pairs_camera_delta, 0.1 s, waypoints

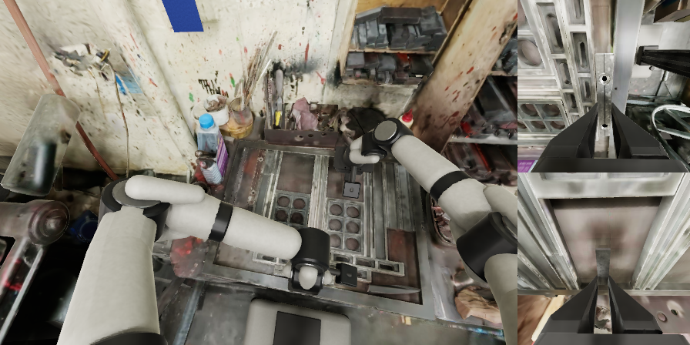R 275 -10 789, 15 30 94, -97 -13 20, 15. L 111 255 641, 9 51 86, -19 85 -48, 20. Camera 735, -10 -50 -86

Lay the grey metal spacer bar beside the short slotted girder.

R: position x=-2 y=+0 z=-1 rotation rx=+0.1 ry=-0.6 rz=-0.1 grip=-15 | L: position x=+0 y=-1 z=+1 rotation rx=-0.3 ry=+0.4 rz=+0.2 grip=-20
